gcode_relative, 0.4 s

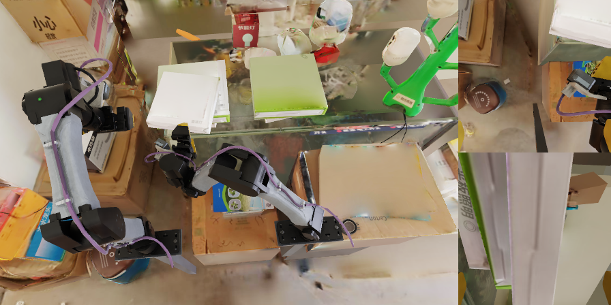R 348 117 102, 98 -20 -2, 3 4 100, 92. L 274 303 296, 43 -3 -90, 0 -100 3, 93. Camera -168 -7 896, 47 -2 -88, -8 -100 -2

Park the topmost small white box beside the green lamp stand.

T1 G91 G1 X5.0 Y17.8 Z0.5 A0.6 B-0.2 C0.1 S93.0
